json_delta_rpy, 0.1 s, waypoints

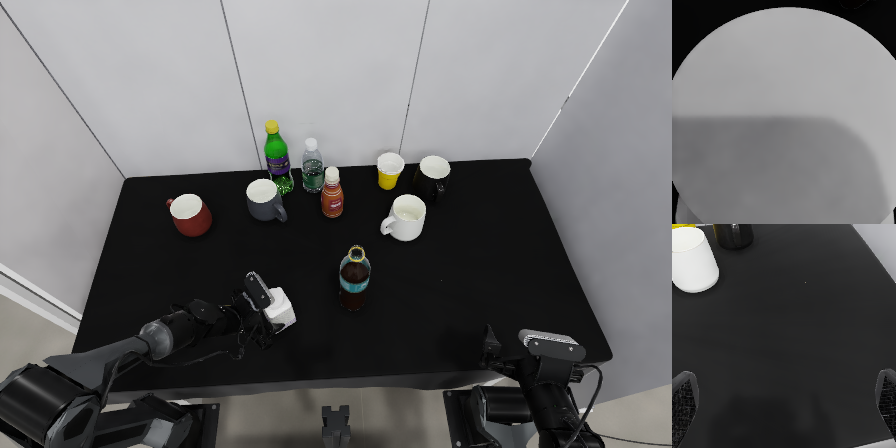R 96 -333 195, 85 -16 -51, -18 -98 0, 100. L 209 126 37, 32 -52 -79, -85 -53 1, 53. Camera -96 -2 866, 55 -2 -83, -4 -100 0

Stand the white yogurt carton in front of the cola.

{"right": {"position": {"x": 8.9, "y": 48.5, "z": 9.0}, "rotation": {"roll": -6.1, "pitch": 1.5, "yaw": 21.4}}, "left": {"position": {"x": -1.0, "y": -5.4, "z": 46.3}, "rotation": {"roll": -0.1, "pitch": -4.1, "yaw": -5.4}, "grip": 0.40}}
